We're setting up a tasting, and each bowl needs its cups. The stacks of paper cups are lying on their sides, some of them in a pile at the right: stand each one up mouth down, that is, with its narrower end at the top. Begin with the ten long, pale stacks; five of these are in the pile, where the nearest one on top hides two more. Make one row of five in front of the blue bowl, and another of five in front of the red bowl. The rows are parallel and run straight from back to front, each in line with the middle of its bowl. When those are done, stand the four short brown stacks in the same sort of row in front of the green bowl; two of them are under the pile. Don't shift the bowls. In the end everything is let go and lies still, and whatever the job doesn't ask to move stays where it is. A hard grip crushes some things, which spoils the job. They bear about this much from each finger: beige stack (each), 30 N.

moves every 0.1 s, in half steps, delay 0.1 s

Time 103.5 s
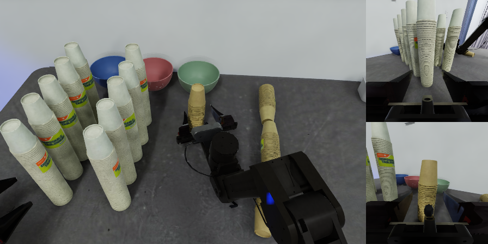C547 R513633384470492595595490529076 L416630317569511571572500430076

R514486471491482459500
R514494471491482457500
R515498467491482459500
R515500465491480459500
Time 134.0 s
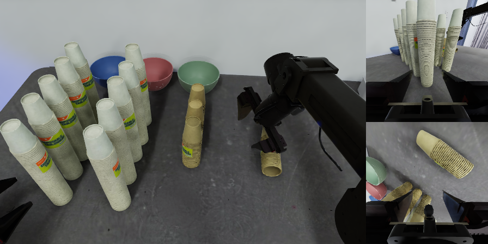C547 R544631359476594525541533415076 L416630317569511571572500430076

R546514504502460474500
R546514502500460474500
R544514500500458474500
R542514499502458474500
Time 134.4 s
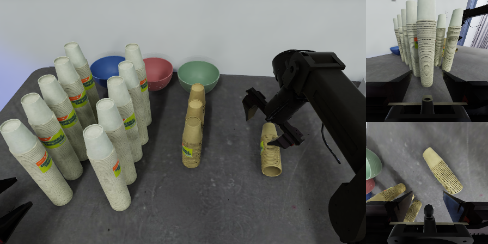C547 R553632361484596523564528429076 L416630317569511571572500430076

R536512499502458476500
R534510503502458476500
R532512503500456476500
R532512501500456476500
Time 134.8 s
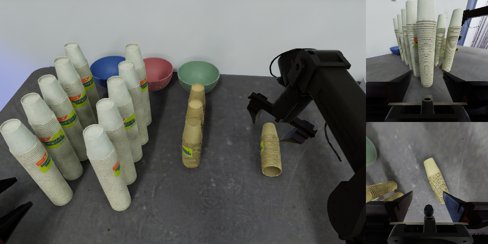C547 R559632362491597523583520449076 L416630317569511571572500430076

R530514502498458478500
R528512504500462480500
R520514500499472484500
R512516501499480488500
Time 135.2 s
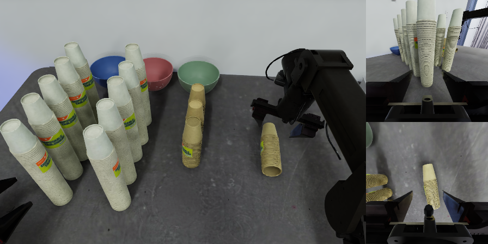C547 R563634363497597522594510469076 L416630317569511571572500430076

R508516503499484492500
R508518503499486492500
R510518503499486492500
R510520503499486492500
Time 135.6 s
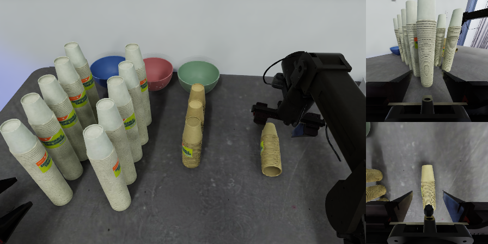C547 R565636363499597522597506477076 L416630317569511571572500430076

R506514504500490494500
R504508502500496496500
R502504500
R500506500
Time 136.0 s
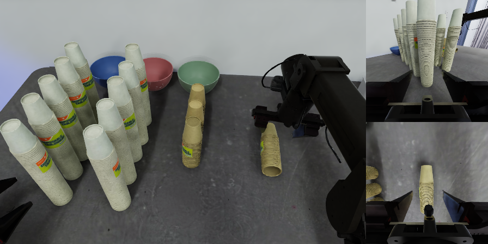C547 R566637364500597523598504481076 L416630317569511571572500430076

R500506500
R500504500
hold
hold
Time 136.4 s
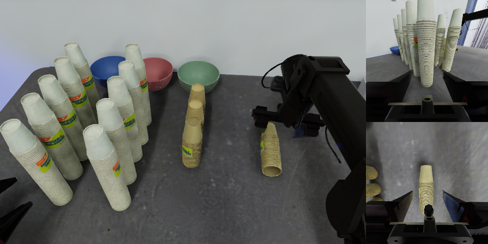C547 R566637364501597522598504481076 L416630317569511571572500430076

R493504491
R487506483500496500500
R487524493
R495540510
R499552514
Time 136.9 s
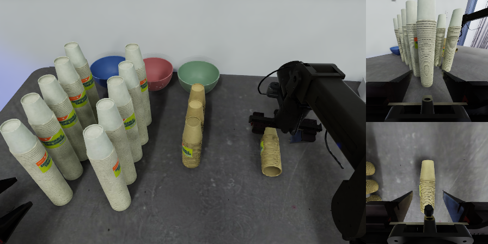C547 R564642362501598522598503483076 L416630317569511571572500430076

R501554512
R501544508
R500532506
R500518504500502500493
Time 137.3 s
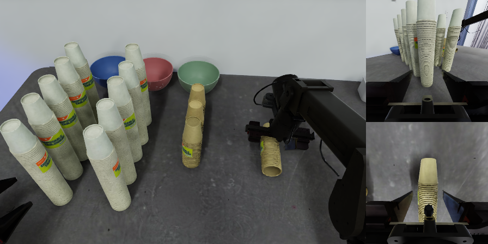C547 R564651363501598522598503483076 L416630317569511571572500430076

R500512504500502500493
R500508502500500500486
R500502502502500500486
R500500502500500500486
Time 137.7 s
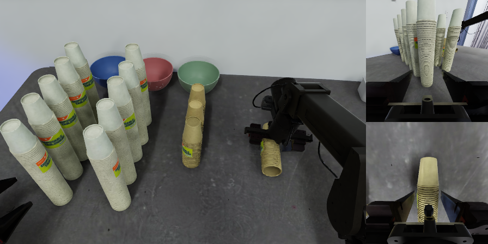C547 R564653363501598522598503483059 L416630317569511571572500430076

R500498500500502500486
R500488500500502502486
R500480498500500502487
R500462496500500502489
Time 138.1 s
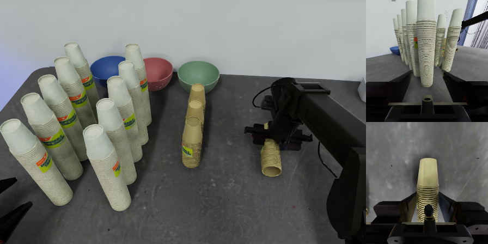C547 R564652363501598522598503483046 L416630317569511571572500430076

R500446498500500502491
R500456500502500502493
R500478498500500500493
R500496498
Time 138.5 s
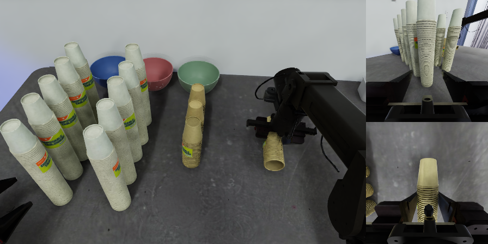C547 R564645363501597522598503483045 L416630317569511571572500430076

hold
hold
hold
R480504481494502500504
R463510461488502501500
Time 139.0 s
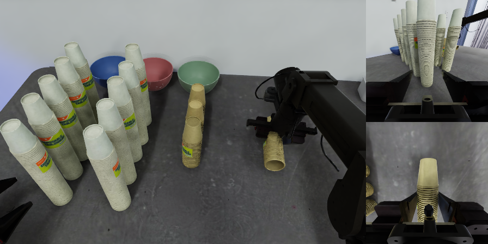C547 R563646362501598521598503482045 L416630317569511571572500430076

R467506469490502501500
R472502474500502500500
R480504474
R478506478508502499500
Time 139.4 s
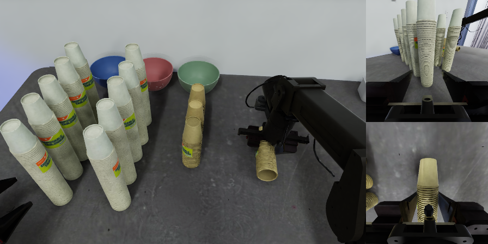C547 R558649355501599515598502482045 L416630317569511571572500430076

R477504486508500501500
R483500489506500502500
R489498493506502502500
R492502497506502502500
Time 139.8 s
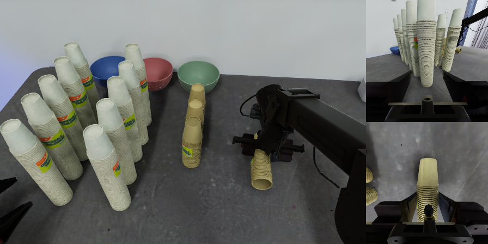C547 R554650351501598518598503483045 L416630317569511571572500430076

R492504499506502500500
R494506498506502500500
R494506498506502502500
R496504500506502502500
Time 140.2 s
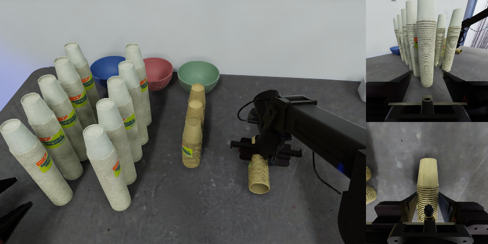C547 R553652350501598520598503482045 L416630317569511571572500430076

hold
hold
hold
hold
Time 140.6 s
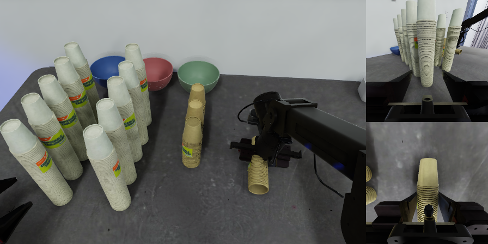C547 R553653350501598522598503482045 L416630317569511571572500430076

R498500500502500500522
R498500500500500500522
R500498500500500500513
hold
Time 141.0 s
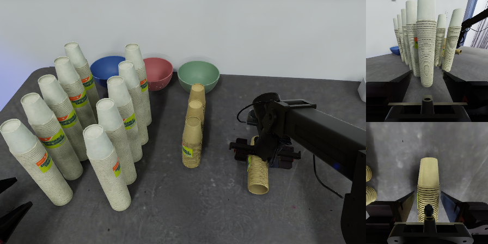C547 R552653350501598522598504482066 L416630317569511571572500430076

hold
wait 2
R499504492486500503500
R499506486470498506500
R498514476460498507500
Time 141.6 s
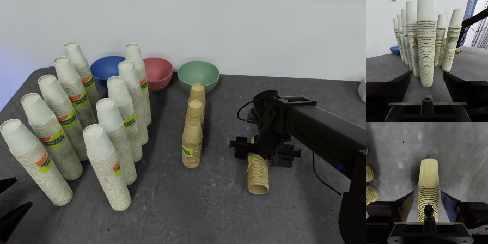C547 R552652351499599516598504481066 L416630317569511571572500430076

R497518466456498507500
R498512472470498504500
R498508480484498501500
R499504490494498500493
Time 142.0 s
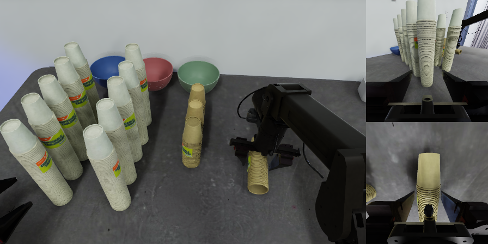C547 R552653347496600498598504481066 L416630317569511571572500430076

R500504496498498500493
R500506496498498500486
R500506496498500500486
R498504498498500500486
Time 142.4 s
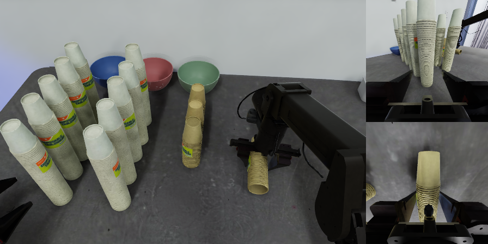C547 R552653347496600498598504481050 L416630317569511571572500430076

R500504498498500500487
R500504498498500500488
R500504498498500500490
R500504498498500500491
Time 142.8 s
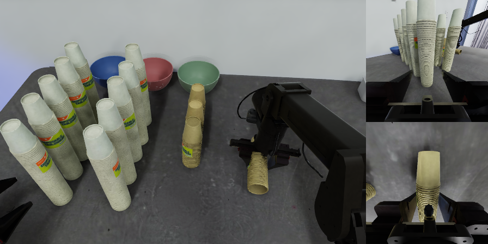C547 R552653347496600498598504481046 L416630317569511571572500430076

R500504498500500500493
hold
hold
hold
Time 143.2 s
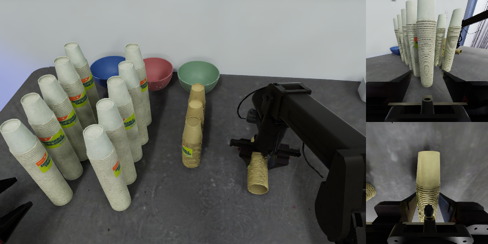C547 R552653347496600498598504481045 L416630317569511571572500430076

R500486498
R500468498
R500438496
R500414500
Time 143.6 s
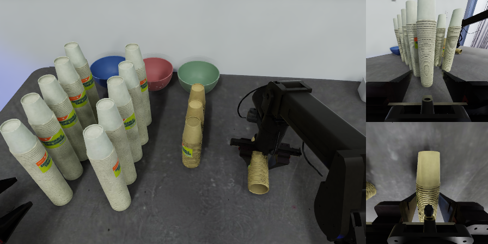C547 R552649347496600497598503481045 L416630317569511571572500430076

R500438498
R500472494
R498494496
R498494500
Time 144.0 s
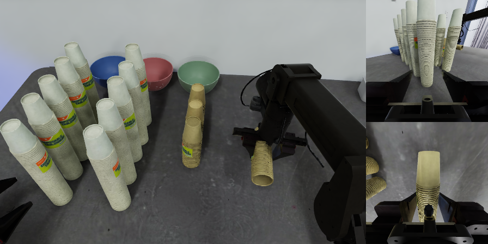C547 R552642347496600497598503481045 L416630317569511571572500430076

R498492502
R498492502
R498492502
R498494502
R500494502
R500494502
hold
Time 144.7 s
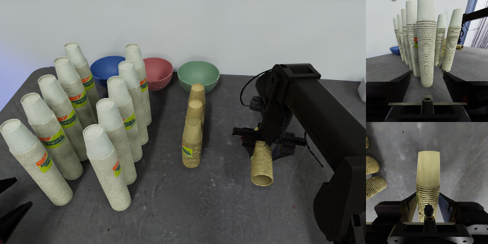C547 R552642347496600497598503481045 L416630317569511571572500430076

hold
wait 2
R490474505506496494504
R481450510511490487500
R467440511516486479500
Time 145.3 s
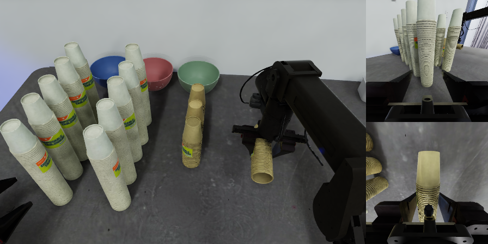C547 R550637348499600502599501484045 L416630317569511571572500430076

R463442509520484474500
R463444509522486470500
R465440513526488470500
R465440509528492470500
